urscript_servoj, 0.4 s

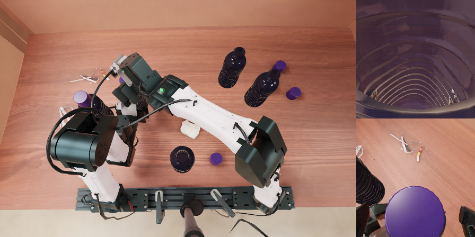R joints 51 120 103 -24 0 0, 378 199 203, 49 58 -65, 77 -64 0, 91. L joints -9 115 14 87 -3 0, 376 203 75, 97 -9 -24, -9 -100 0, 75. Camera 58 28 787, 31 1 -95, -2 -100 -2
servoj([0.8887, 2.0922, 1.7947, -0.4117, 0.0033, -0.0068]) # right
rq_move(1) # right
servoj([-0.1542, 2.0002, 0.2451, 1.5105, -0.0547, -0.0047]) # left
rq_move(45) # left

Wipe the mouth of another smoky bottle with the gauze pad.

servoj([0.8883, 2.0925, 1.8030, -0.4090, 0.0006, -0.0043]) # right
rq_move(0) # right
rq_move(62) # left
